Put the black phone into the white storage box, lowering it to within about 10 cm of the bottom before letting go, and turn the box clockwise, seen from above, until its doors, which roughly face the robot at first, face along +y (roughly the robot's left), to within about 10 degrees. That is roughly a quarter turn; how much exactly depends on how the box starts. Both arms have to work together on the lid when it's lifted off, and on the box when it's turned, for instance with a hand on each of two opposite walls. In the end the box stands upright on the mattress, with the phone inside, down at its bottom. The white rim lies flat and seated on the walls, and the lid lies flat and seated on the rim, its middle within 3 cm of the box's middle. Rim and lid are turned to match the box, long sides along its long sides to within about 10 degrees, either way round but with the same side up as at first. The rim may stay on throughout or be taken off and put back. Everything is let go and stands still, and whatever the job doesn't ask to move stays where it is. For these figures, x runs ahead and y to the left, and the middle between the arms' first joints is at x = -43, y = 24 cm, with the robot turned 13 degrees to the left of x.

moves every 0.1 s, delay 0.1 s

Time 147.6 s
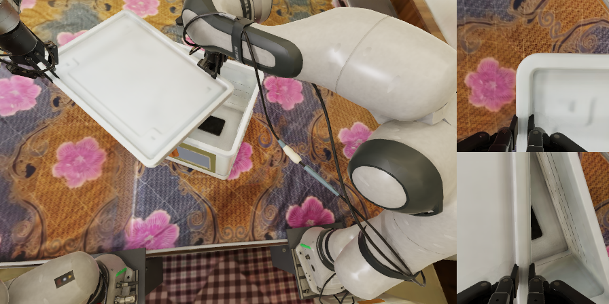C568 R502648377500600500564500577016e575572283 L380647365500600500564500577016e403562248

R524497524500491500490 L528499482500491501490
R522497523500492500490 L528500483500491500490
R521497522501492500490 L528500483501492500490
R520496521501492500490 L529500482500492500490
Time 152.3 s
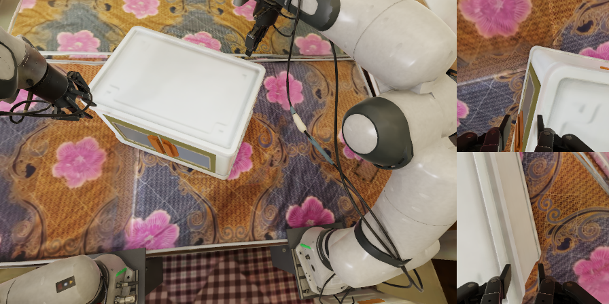C568 R531651407480597490555520581032e584582301 L410650339522597510513486598031e418558217

R510511512491512510473 L493519490504490486474
R504523506491511509483 L497528497504491488485
R500528504492510509494 L499530501504493490495
R498530499493509508500 L502531505503494491500
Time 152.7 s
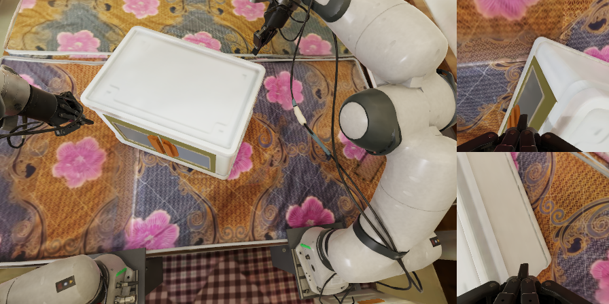C568 R535659411464592482564538567000e588588308 L407659335538591519496481598000e417559215

R498529498493508507500 L502532506502495491500
R497530497493508506500 L501530506502495491500
R497530498493508506500 L501529506502495491500
R497531498493507506500 L500530506502495491500
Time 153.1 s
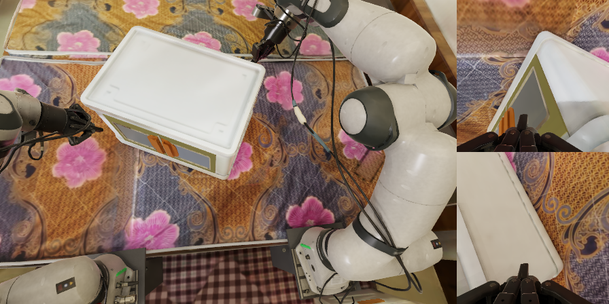C568 R535673410454586477567551554000e590591311 L408673336548585523486481597000e412558223

R498529498493507506500 L501531506501495491500
R498529499493507506500 L501531507501495491500
R498530499493507506500 L501530507502495491500
R497530499492507506500 L500530507502495490500
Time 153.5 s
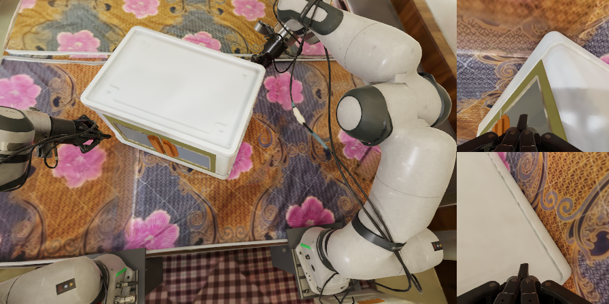C568 R534687409445579473568561540000e592597315 L409687337557578527477484596000e407559235

R497530499492507505500 L500530507501495490500
R497529499492506505500 L500530508501495491500
R497528500492506505500 L500529508501495491500
R497529500492506506500 L500530507501496490500
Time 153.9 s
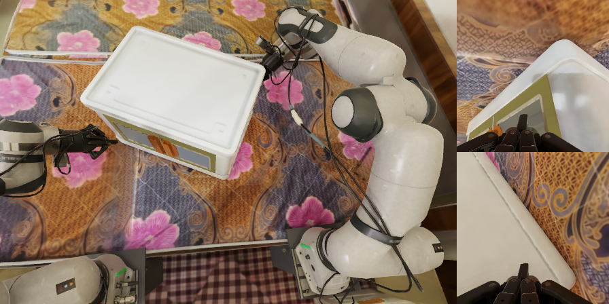C568 R533701407437571469567570525000e594605320 L409700338564570532467487594000e400563249

R499530500491506506500 L499531507501496490500
R499515500495503504500 L497517507501497494500
R498512501496502503500 L499514506501498495500
R497510501495503502500 L500512506501498495500
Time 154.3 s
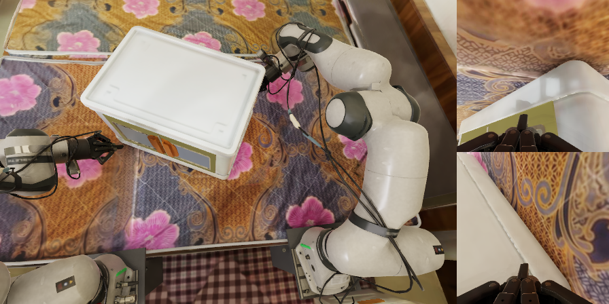C568 R533712407430564467564576513000e597615324 L410712339570562535462492592000e394570262

R498518500494503503500 L499520505500497494500
R500512502497502503500 L497512506501498497500
R499503502498501502500 L498504507501499497500
R499500501498501501500 L499504505501499497500
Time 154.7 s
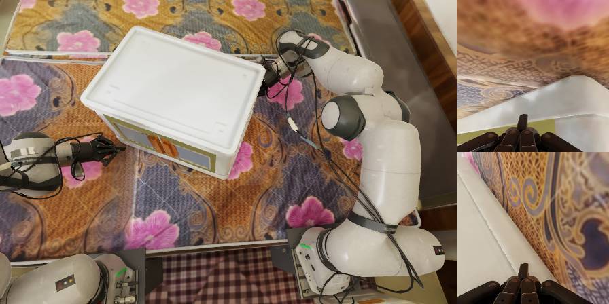C568 R533719406427559465562579505000e597622326 L410718339573558536459495591000e390574268

R499507500498501502500 L499510503501499497500
R499508502498501502500 L497509504501499498500
R499504502498501502500 L498504505501499498500
R499501502 L498504505501499498500
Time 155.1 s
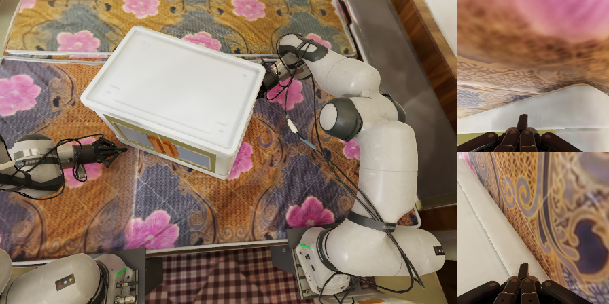C568 R532722406426557464561580501000e598626326 L410721339575555537458497591000e388577271

R499503501499501501500 L498506504501499497500
R499504502498502502500 L498506504
R499501502 L498502505
R500498502 L498498504
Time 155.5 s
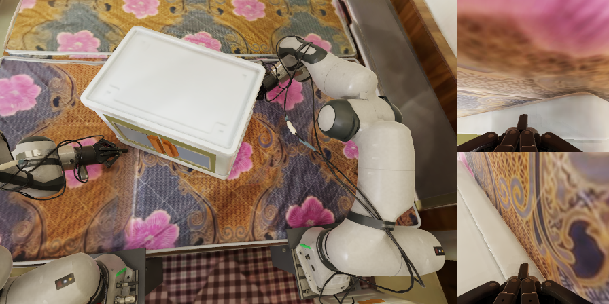C568 R532725405425555464560580498000e598628327 L410724340576553537457498590000e386580273

R500494502 L499497504
R499495502 L499497503
R500496501 L499498503
R500498500 L499498503
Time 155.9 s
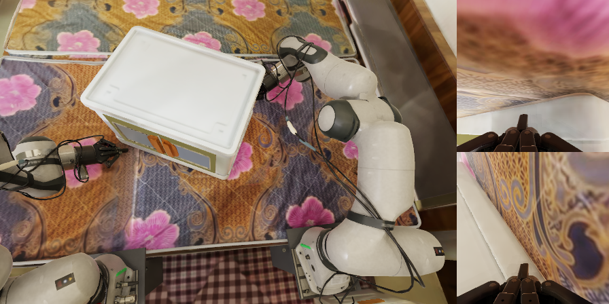C568 R532724406424554464559581498000e598629327 L410724340576553537457498590000e386580273

L499498503
L499499502
hold
hold
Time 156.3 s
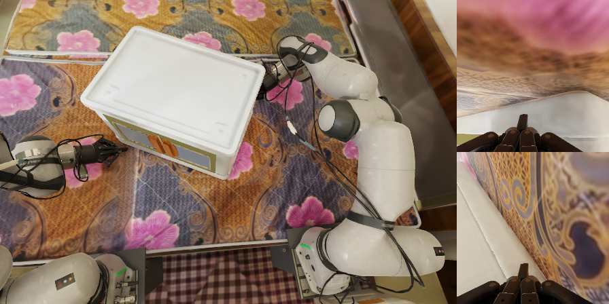C568 R532724406424554464559581498000e598628327 L410723341576553538457497590000e386580273

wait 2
R498499494 L504500507
R495498488 L508500515
R495497487 L509501517
R496498491 L506503513
R501497491500502498500 L499499510499500501500
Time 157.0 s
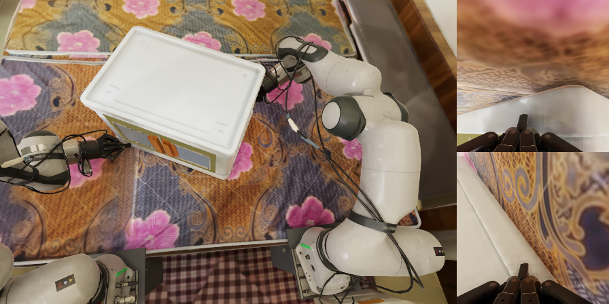C568 R531723402424555464559581498000e598622326 L413723345576553538457497590000e387581275

R504496488499503496500 L495495514500501503500
R508491482498505494500 L492492522500503505500
R508488476496506493500 L491489525500504506500
R508488470495508492500 L491487529501505507500
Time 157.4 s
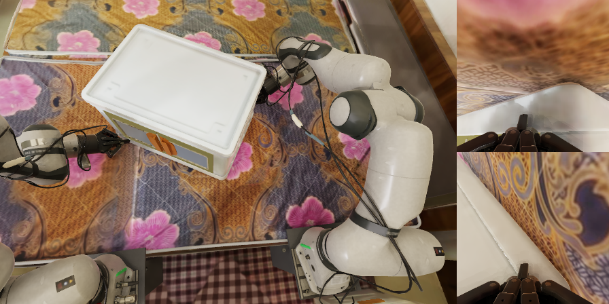C568 R533721397426559467564576493000e598612322 L410722351575556535460495592000e388580275

R506487467495508491500 L491486531501506507500
R505487465494508492500 L493485533501506507500
R504486465494509492500 L494485533501506507500
R503487466493509492500 L497487533502505507500
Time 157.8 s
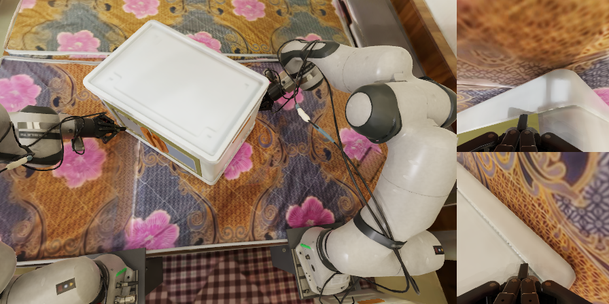C568 R537716385430566471572567479000e597594314 L406716362571564530469490594000e391580276

R502486466493509492500 L498488533503505507500
R499486465493508493500 L499487535504505506500
R498487466493508493500 L500487534503505506500
R496486466492509493500 L502487534504505506500
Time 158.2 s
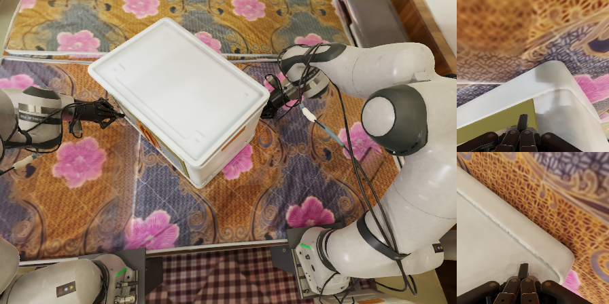C568 R538710372435571473575555464000e595581303 L405711375566569528477483596000e393581278

R494485467492509494500 L504488534504506506500
R493485467492509494500 L506487534505505505500
R492485467491509494500 L507487534505505505500
R490485468491509495500 L509486533505505504500
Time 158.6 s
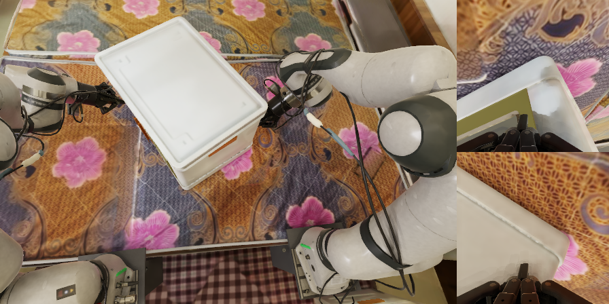C568 R537705359439575473574543449000e594572292 L406706388563573528486475596000e395584281

R488485469491508496500 L511487532505505504500
R487485469490509496500 L512487532506505503500
R485485470490509496500 L513487532506505503500
R483484470490509497500 L515486532506505503500
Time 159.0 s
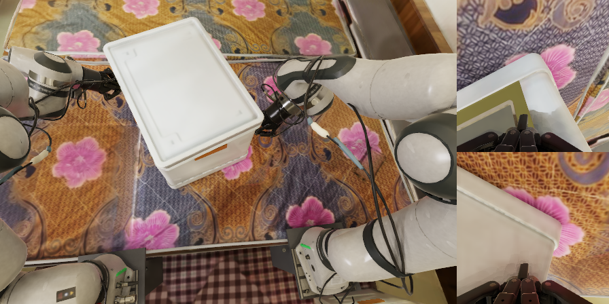C568 R534700347441575471570529435000e593567282 L409700400560574530495466594000e397587284

R481484471490509497500 L517486531506505502500
R480484473490508498500 L519487529507505501500
R479484474490508498500 L519487528507506501500
R478484474490509499500 L520487528507505501500
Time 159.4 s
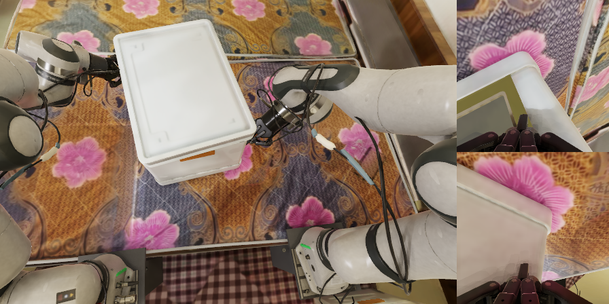C568 R528694335442574467562515423000e593563272 L415695412560573532503457590000e399591288

R477483475490509499500 L522487527507505501500
R474483476490509499500 L524486526508505500500
R474483478490509500500 L524487524507505499500
R482489487494506501500 L516492515504504499500
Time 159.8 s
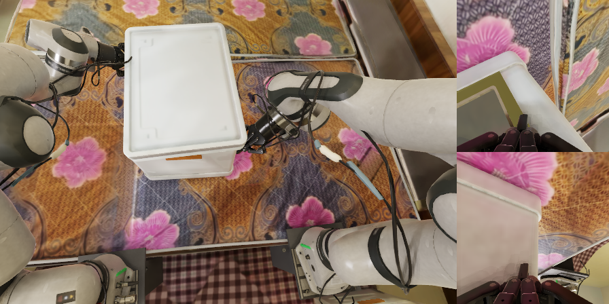C568 R520689324440571464552502415000e593561265 L423689423562570535510448585000e400595291

R485491490495505501500 L515494512504503499500
R484490492494505501500 L514493511504503499500
R481489489494505501500 L517491513504503498500
R483489491495504501500 L516493511503503498500
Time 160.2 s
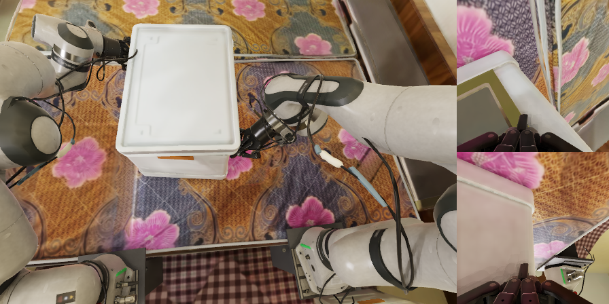C568 R515686319437568463546494411000e593560262 L428686428564568537513443581000e401598293

R487492494496504501500 L512495508503503499500
R488493496497503502500 L510495506503502499500
R490494497498502502500 L509496505
R496495499 L503498503
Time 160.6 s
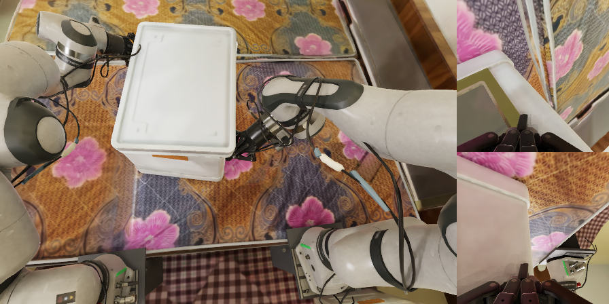C568 R512684316435566462542490410000e592560260 L432684431565566537515440579000e402601294

R501496500 L498499502
R504496500 L495500501
R507497500 L492500502
R504498501 L494500501
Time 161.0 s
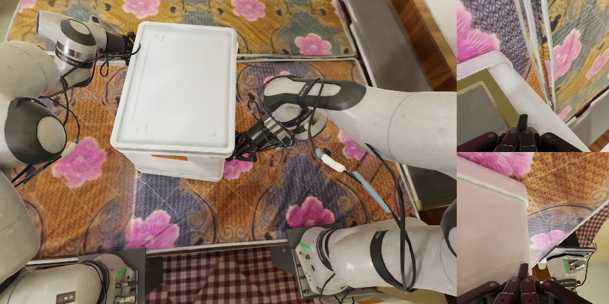C568 R512683316435566462542490410000e593559259 L431684431566565538514440579000e401601294

R501498501 L498500501
R498498501
R498498501
R498498502
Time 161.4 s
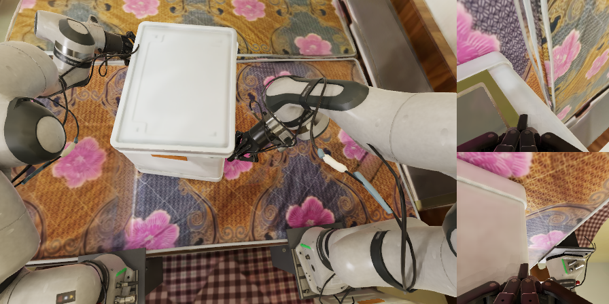C568 R513683316435566462542490410000e593559259 L430684431566565537514440579000e401601295

R499498502
R499499501
hold
hold
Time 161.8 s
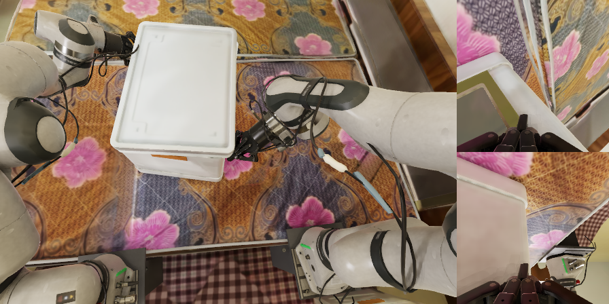C568 R513683316434565462542490410000e594559258 L430684431566565537515440579000e401601295

hold
R508492500 L494491501
R515484499 L487482501
R521471497 L485469500
R519465496 L488463499
R511461497 L496461499
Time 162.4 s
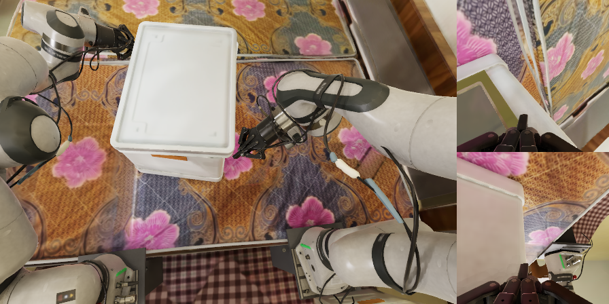C568 R518677316434565462542490410000e596558253 L426677432566565538514440578000e399600294

R505460498 L500461499
R497476499 L505478498
R492493500 L508493497
R490506500 L510505498
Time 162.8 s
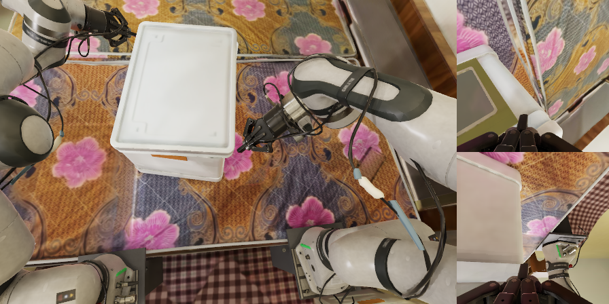C568 R519662315434565462542490410000e599558242 L426662432566565537515440579000e399595291

R489503502 L508502499
R492499502 L506498499
R492499501 L506499498
R491501501 L508499498
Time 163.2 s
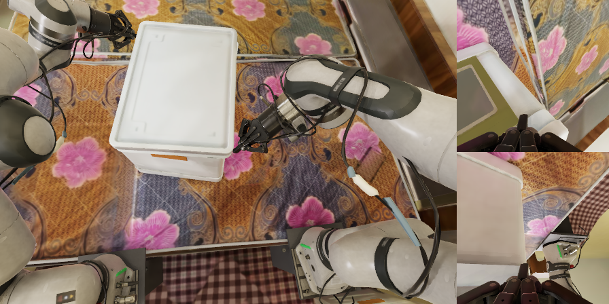C568 R516663316434565462542490410000e598558245 L428664432566565537515440579000e401595291

R491501502 L509499498
R494500502 L507499497
R497500501 L504499498
L503499498
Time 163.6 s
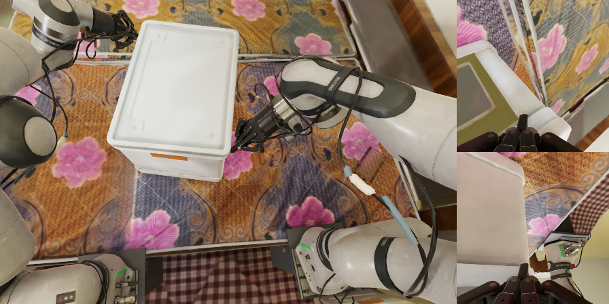C568 R514663316434565462542490410000e598558246 L430664432566565538515440579000e401595291

L503499498
L503499498
L503499498
hold
hold
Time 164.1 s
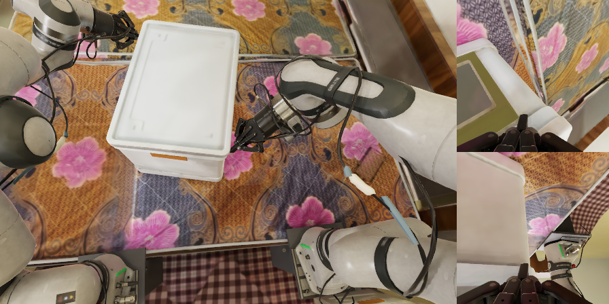C568 R513663316434565462542490410000e598558245 L431663431566565537515440579000e401594290

hold
R510495499 L490495501
R520490498 L479490502
R530482496501500498500 L469482503499501502500
R532478495501500496500 L468480503497501503500
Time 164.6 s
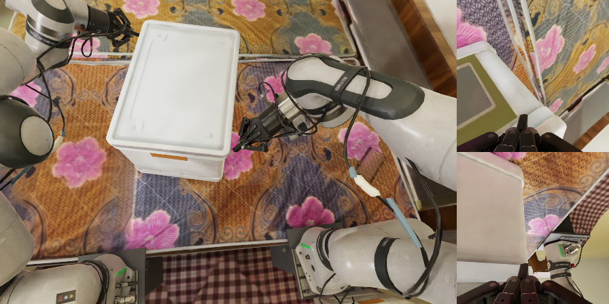C568 R518661316434565463541490409000e599558242 L426660432566565538515440578000e400595290

R530470494504499492540 L472472505495500507540
R529464495505499489540 L473467505494500511540
R518475496504500492540 L483477503496500508540
R507492497501500497540 L494494502498500503540
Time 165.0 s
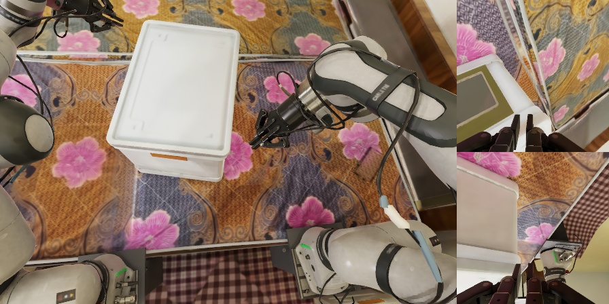C568 R529648315441574467540492409018e602560230 L415648433559573533521446582018e398598292

R501508500499500500540 L499509502500499500540
R500504502499499501540 L499503502500499500540
R501498500500499500540 L499497500500500500540
R502498499500500500538 L498500500499500500537
